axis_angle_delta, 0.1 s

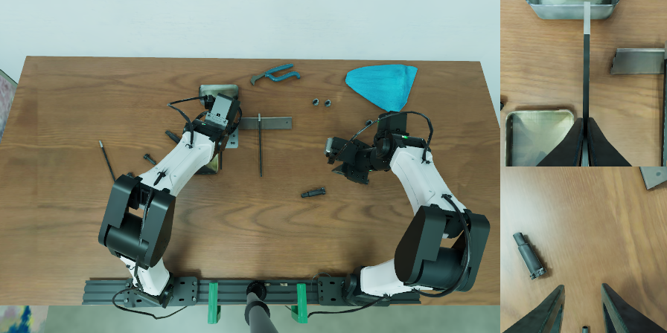R 330 -223 93, 21 42 -88, 95 -28 9, 30. L 424 103 93, 48 -1 -88, 1 -100 1, 4. Camera 33 34 909, 34 -2 -94, 0 -100 2

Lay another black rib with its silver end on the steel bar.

right position: -0.9 -3.7 0.3; rotation: 0.72 -0.64 -0.25 4.0; gripper: 3.1
left position: 0.4 -3.9 0.9; rotation: -0.25 -0.89 0.39 4.0; gripper: 0.0
